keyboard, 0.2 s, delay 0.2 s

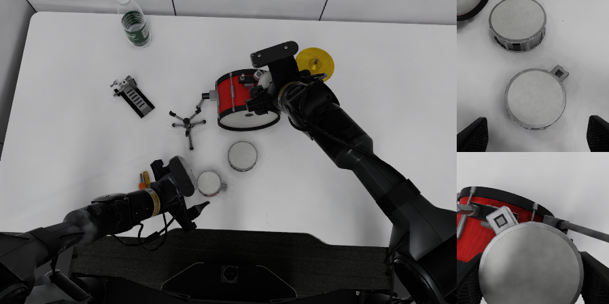R 93 669 318, -12 84 53, 94 -6 32, 67. L -77 803 136, 56 77 32, 49 1 -87, 75. Camera 864, 0 96 27, 100 0 0

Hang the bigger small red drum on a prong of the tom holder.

R> f2 x40
